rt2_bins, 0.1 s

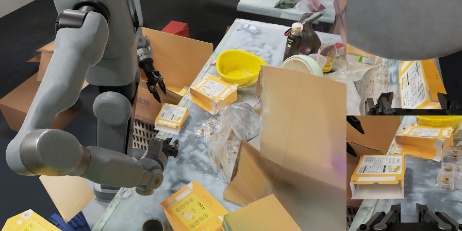R 234 -142 40, 23 88 -41, 97 -26 0, 22. L 164 75 69, 46 -78 -41, -40 23 -89, 69. Camera 302 -940 909, -7 73 -68, 100 8 -1

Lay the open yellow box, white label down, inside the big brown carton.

0 128 128 128 128 128 128 199 128 131 120 129 127 129 84
